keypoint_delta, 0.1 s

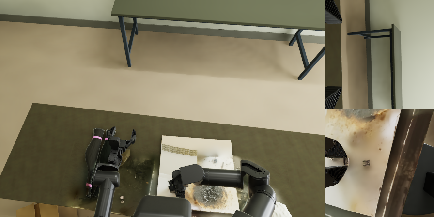R 82 1309 226, 1 100 0, -99 1 -16, 13. L -219 1226 567, 14 26 96, 99 1 -15, 105. Camera 1374, 1 87 50, 100 -1 0

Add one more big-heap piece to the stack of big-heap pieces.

R504498513493501493506500505
